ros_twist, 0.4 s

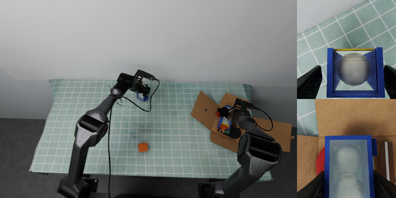R 396 -441 52, 42 -18 -89, -42 -91 -1, 52. L 518 52 108, 43 -21 -88, -45 -89 0, 78. Camera -7 -4 911, 50 1 -87, 3 -100 0

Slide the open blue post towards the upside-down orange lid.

right_twist: {linear: {x: 0.000, y: 0.000, z: 0.000}, angular: {x: 0.00, y: 0.00, z: 0.00}}
right_gripper: {position: 0.011}
left_twist: {linear: {x: 0.000, y: -0.002, z: -0.001}, angular: {x: 0.02, y: -0.01, z: -0.01}}
left_gripper: {position: 0.024}
